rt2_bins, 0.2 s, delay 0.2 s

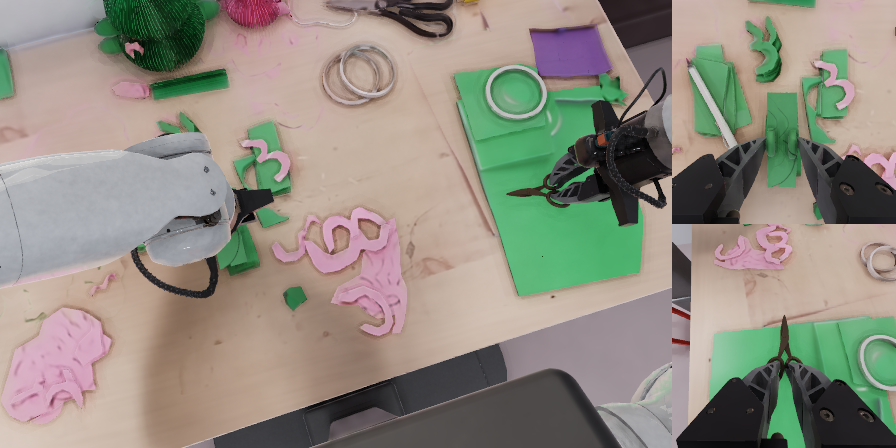R 253 -328 66, 10 41 -91, 98 -22 1, 12. L 349 101 47, 21 -2 -98, -2 -100 2, 35. Camera 103 22 786, 26 -8 -96, -30 -95 0

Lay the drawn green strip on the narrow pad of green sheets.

0 125 121 124 126 128 128 255 128 128 126 128 130 130 159
